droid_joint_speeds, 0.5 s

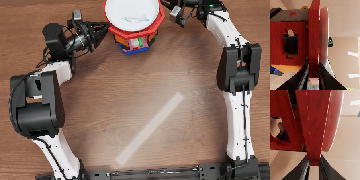R joints 3 154 131 8 -77 -106, 608 -50 187, 19 98 -3, -1 4 100, 16. L joints 3 119 64 48 63 -82, 497 134 184, 50 -87 -4, 0 -4 100, 16. Camera 30 52 850, 33 0 -94, -6 -100 -2

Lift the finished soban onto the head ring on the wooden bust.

[0.00, 0.02, -0.02, 0.03, 0.00, 0.00, 1.00, 0.00, 0.04, 0.00, 0.04, 0.00, 0.00, 1.00]
